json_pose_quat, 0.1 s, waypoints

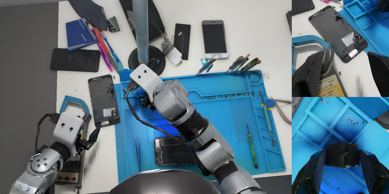R 320 5 37, 26 28 -92, 65 -76 -4, 43. L 244 167 79, 66 -40 -64, -51 -86 1, 56. Camera 118 26 711, 29 -2 -96, -6 -100 0
{"right": {"position": [0.320, 0.005, 0.037], "rotation": [0.087, -0.921, -0.336, -0.175], "gripper": 0.043}, "left": {"position": [0.244, 0.167, 0.079], "rotation": [0.118, 0.873, -0.238, 0.409], "gripper": 0.056}}

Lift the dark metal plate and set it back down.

{"right": {"position": [0.285, 0.012, 0.041], "rotation": [0.134, -0.870, -0.390, -0.269], "gripper": 0.033}}
